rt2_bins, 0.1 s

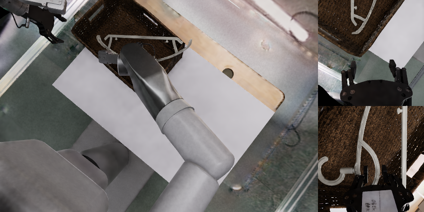R 463 130 85, 35 29 -89, 71 54 45, 29. L 335 358 206, 18 -31 -93, -83 -55 2, 69. Camera 277 -103 900, 8 6 -99, 61 -79 0

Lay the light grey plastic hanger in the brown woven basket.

0 121 122 141 126 130 128 129 128 128 128 128 128 128 0
